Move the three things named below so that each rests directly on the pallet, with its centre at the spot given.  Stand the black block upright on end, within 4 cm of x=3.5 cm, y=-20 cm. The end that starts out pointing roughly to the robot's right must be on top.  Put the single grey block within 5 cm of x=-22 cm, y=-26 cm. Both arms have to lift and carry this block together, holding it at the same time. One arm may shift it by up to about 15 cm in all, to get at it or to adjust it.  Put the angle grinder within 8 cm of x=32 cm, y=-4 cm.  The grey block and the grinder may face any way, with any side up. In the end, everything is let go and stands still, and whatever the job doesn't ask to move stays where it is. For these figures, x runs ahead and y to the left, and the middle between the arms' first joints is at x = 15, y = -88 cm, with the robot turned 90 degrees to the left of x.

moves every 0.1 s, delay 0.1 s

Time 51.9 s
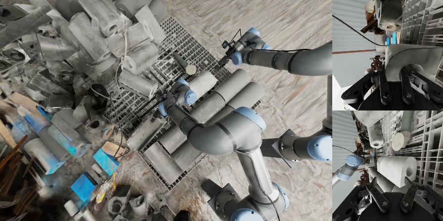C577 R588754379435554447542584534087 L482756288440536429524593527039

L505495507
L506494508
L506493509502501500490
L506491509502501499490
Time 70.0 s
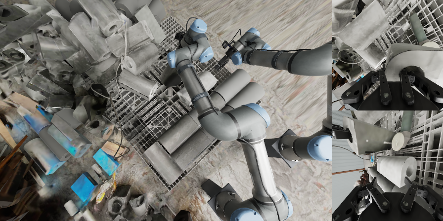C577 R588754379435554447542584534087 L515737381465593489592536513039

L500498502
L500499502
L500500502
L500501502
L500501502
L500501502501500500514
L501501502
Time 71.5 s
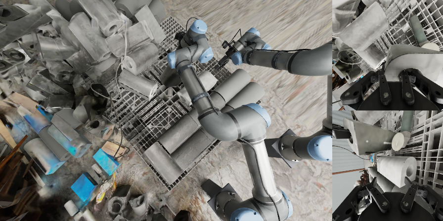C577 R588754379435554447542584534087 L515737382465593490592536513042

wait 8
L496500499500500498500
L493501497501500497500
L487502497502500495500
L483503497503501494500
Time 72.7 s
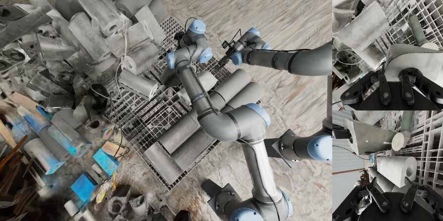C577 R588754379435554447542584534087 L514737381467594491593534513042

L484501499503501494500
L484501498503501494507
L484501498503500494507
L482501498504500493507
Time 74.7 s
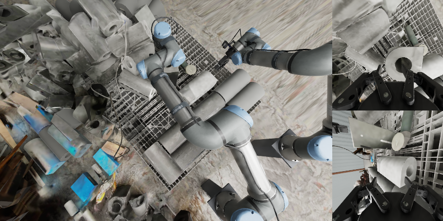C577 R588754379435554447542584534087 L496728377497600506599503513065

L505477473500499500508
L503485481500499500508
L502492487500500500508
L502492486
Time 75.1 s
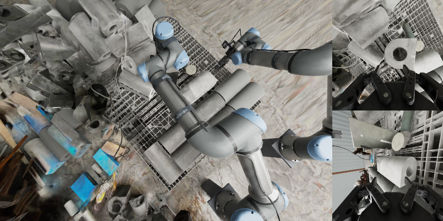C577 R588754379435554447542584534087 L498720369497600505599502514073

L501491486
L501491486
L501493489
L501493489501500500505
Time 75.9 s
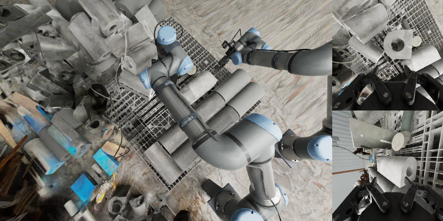C577 R588754379435554447542584534087 L501714360497600506599502513078

L502492485
L500493489
L500493489501499500505
L501493488501499500505
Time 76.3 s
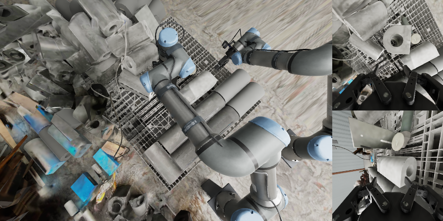C577 R588754379435554447542584534087 L502712355497600506599502513078

L502492486500500500505
L502491486
L501492487
L501493487
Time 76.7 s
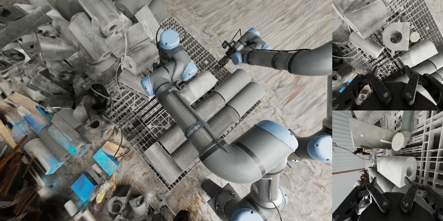C577 R588754379435554447542584534087 L503709351497600506599502513083

L501493489
L500495493
L500496493501499501505
L499496493501499501505
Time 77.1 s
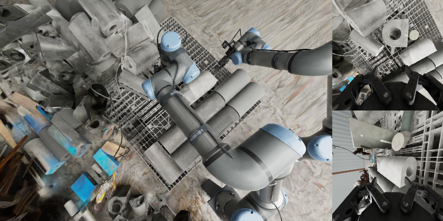C577 R588754379435554447542584534087 L504707347497600506599502513083

L500495491500500500505
L499495493
L500496493
L500496494
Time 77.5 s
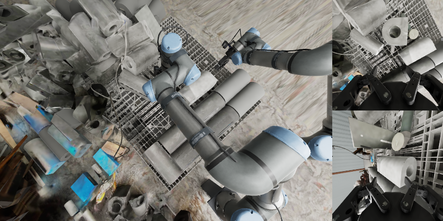C577 R588754379435554447542584534087 L505705344497600506599502513088

L500497494
L499497495
L499497496
L499497496
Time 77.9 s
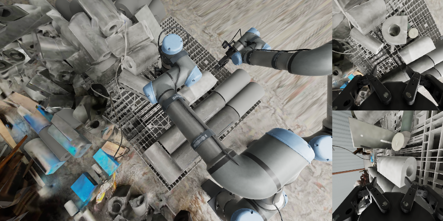C577 R588754379435554447542584534087 L505704343497600505599502513088

L499498496
L499498497
L499498497
L499498497
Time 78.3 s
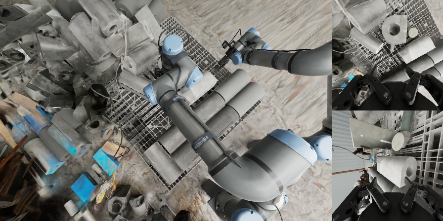C577 R588754379435554447542584534087 L506703341497600505599502513088

L498498497
L498499498
L499499498
L499499498
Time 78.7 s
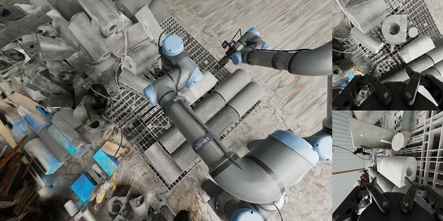C577 R588754379435554447542584534087 L506703340497600505599502513088

L499498498
L499498497
L499498497
L498498497
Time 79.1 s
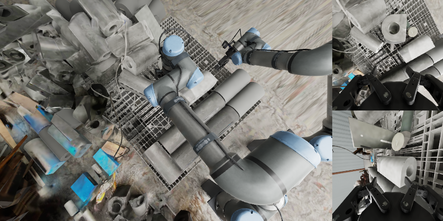C577 R588754379435554447542584534087 L506703340497600505599502513088

L498498498
L498499498
hold
hold
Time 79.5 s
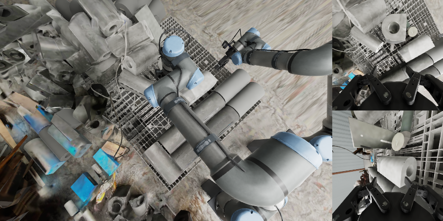C577 R588754379435554447542584534087 L506702339497600505599502513088

hold
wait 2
L499501501
L500503501501502500500
L501507501501504499500
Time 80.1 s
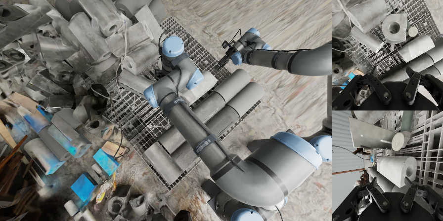C577 R588754379435554447542584534087 L506702339497600506599502513088

L502512501501507498500
L503514502502509497500
L503519503502512496500
L504522503503514496500
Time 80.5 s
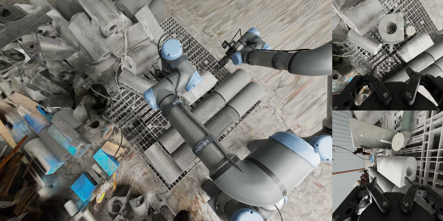C577 R588754379435554447542584534087 L507706340500600508600499504088

L505525503504516496500
L506527503505518496500
L506529503506520495500
L507530503507521495500
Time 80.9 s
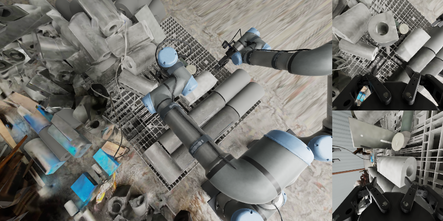C577 R588754379435554447542584534087 L509714341507599513598495483088

L508530502508522495500
L509531502509523496500
L509531502510524496500
L510532502512525497500
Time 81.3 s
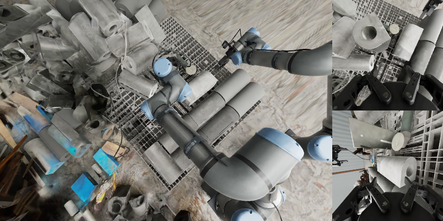C577 R588754379435554447542584534087 L512724342518596520589493455088

L510531501513525497500
L511530500514525498500
L511528500515525498500
L512527500517526499500
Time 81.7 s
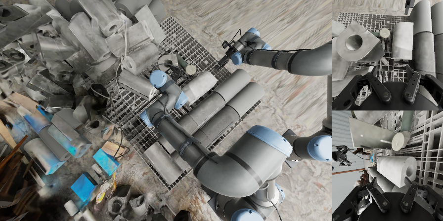C577 R588754379435554447542584534087 L515734342528591529570501429088

L512526499518525500500
L513525498519524501500
L513523498519523502500
L513521497520523503500
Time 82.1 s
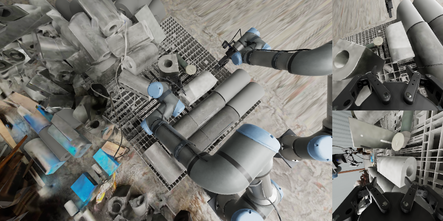C577 R588754379435554447542584534087 L520743342539584539545520413088

L512518496521522504500
L512516496521520504500
L512514496521519505500
L512513495521518505500
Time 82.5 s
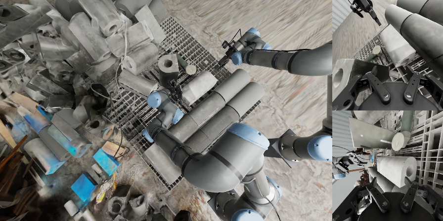C577 R588754379435554447542584534087 L525749341547573549516548414088

L511511494521517506500
L511509494521515506500
L511508494520513507500
L510507494519512506500
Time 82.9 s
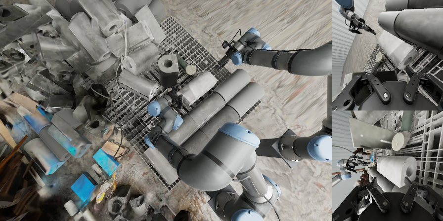C577 R588754379435554447542584534087 L528752339552564557497568426088

L509505494518511506500
L508504494517510506500
L508503494516508507500
L506503495514507506500
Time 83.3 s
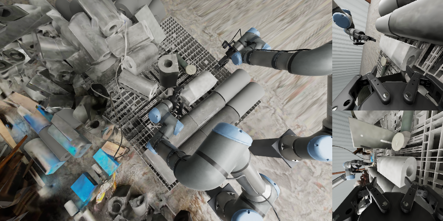C577 R588754379435554447542584534087 L532753337555554564480583448088

L506502496512506505500
L504501496510505504500
L504501496508503503500
L503501497506502502500
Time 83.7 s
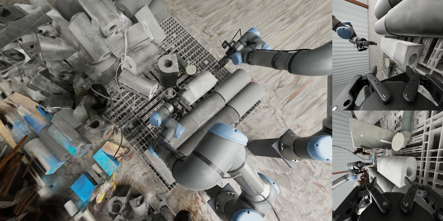C577 R588754379435554447542584534087 L533753336557548567473587460088

L502502498503501501500
L501502499
L500502499
L501502500
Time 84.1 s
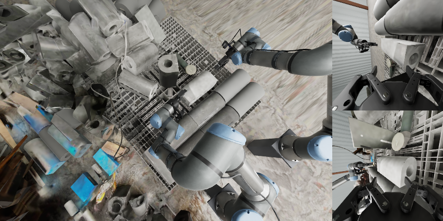C577 R588754379435554447542584534087 L534753335557546568471589464088

L501502500
L501502500
L501502500
L501502500
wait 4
L500501500
R500501500 L500502500
R500502500 L500503500
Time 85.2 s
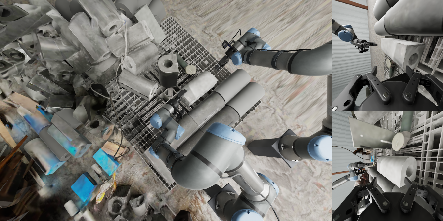C577 R588754379435554447542584534087 L534753335557546568471589464088

R499503500 L500503500
R499504500 L500503500
R499504500 L500503500
R499503500 L500503500
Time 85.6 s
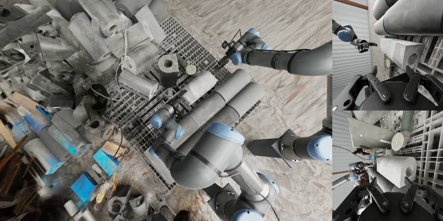C577 R588755379435554447542584534087 L534754335557546568471589464088

R499503499 L500502501
R499503499 L501502501
R499504499 L501502501
R500504499 L501503500
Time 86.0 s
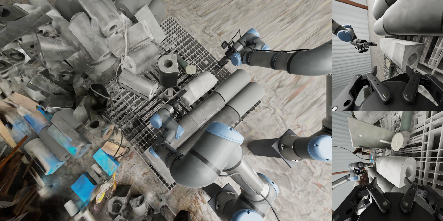C577 R588756379435554447542584534087 L534755336557546568471589464088

R499504499 L500503500
R499504500 L500503500
R499504500 L500503500
R499503500 L500503500
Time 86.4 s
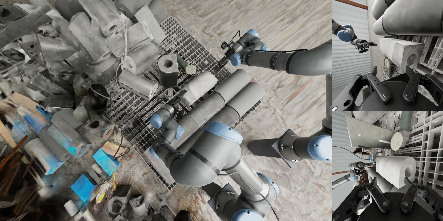C577 R588757379435554447542584534087 L534756336557546568471589464088

R499503499 L500503500
R499503499 L500502500
R499504499 L500503500
R499504499 L500503501
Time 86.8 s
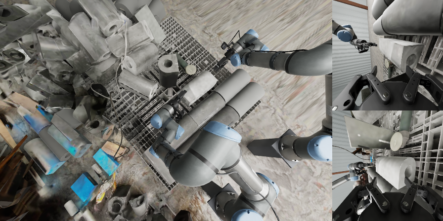C577 R588758379435554447542584534087 L534757336557546568471589464088

R499504499 L500503501
R499503500 L501502500
R499503500 L501502500
R499503500 L501503500
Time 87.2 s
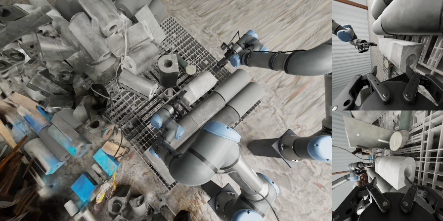C577 R588759379435554447542584534087 L534758336557546568471589464088

R499503499 L501503500
R499503499 L500503500
R499503499 L500503500
R499504499 L500503500
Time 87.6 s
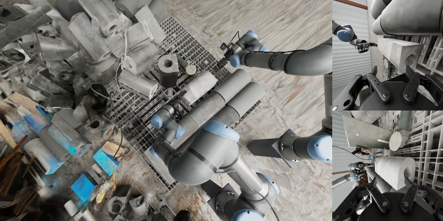C577 R587760379435554447542584534087 L534759336557546568471589464088

R499504499 L500502501
R499504500 L500502501
R499503500 L500503501
R499503500 L500503500
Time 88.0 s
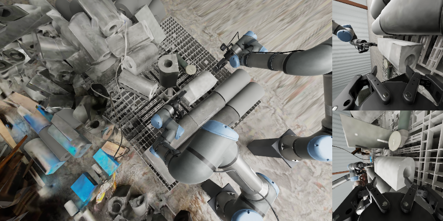C577 R587761379435554447542584534087 L534760336557546568471589464088

R499503499 L500503500
R499504499 L501502500
R499504499 L501503500
R499504499 L500503500
